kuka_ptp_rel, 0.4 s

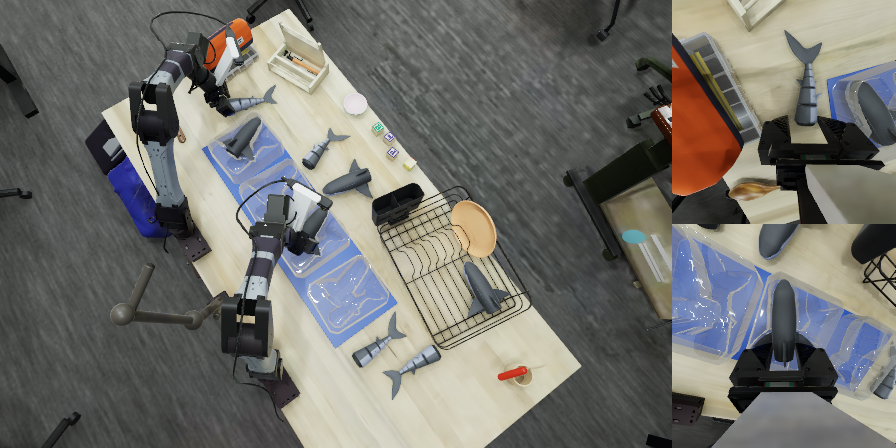R joints 50 102 70 -44 15 25, 276 12 59, 34 2 -94, 39 -91 12, 48. L joints 49 127 101 -59 20 64, 339 543 35, 30 -16 -94, -28 -96 8, 65. Camera 180 -306 1258, 16 24 -96, 82 -57 0

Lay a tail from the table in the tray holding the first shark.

R: PTP_REL {A1 -0.10, A2 0.12, A3 0.30, A4 -0.23, A5 -0.07, A6 0.10}
R: GRIP(63.5)
L: PTP_REL {A1 -0.05, A2 0.01, A3 0.03, A4 0.00, A5 -0.01, A6 0.18}
L: GRIP(2.4)
